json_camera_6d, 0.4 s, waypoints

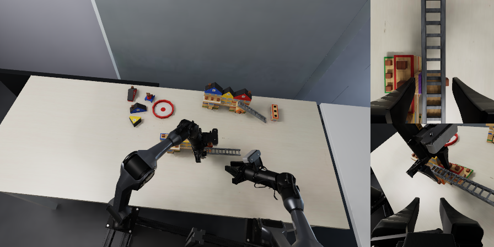R 187 176 891, -71 -16 68, 70 -29 66, 32. L 86 127 1024, 32 51 80, -6 85 -52, 55. Camera 1056, 3 -51 -86
{"right": {"position": [0.187, 0.176, 0.891], "rotation": [-0.089, -0.943, -0.320, 0.696, -0.289, 0.657], "gripper": 0.032}, "left": {"position": [0.086, 0.127, 1.024], "rotation": [0.946, -0.121, -0.299, -0.056, 0.852, -0.520], "gripper": 0.055}}

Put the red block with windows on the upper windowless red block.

{"right": {"position": [0.230, 0.142, 0.926], "rotation": [-0.044, -0.982, -0.186, 0.784, -0.149, 0.602], "gripper": 0.056}, "left": {"position": [0.078, 0.114, 1.003], "rotation": [0.946, -0.125, -0.299, -0.053, 0.852, -0.521], "gripper": 0.055}}
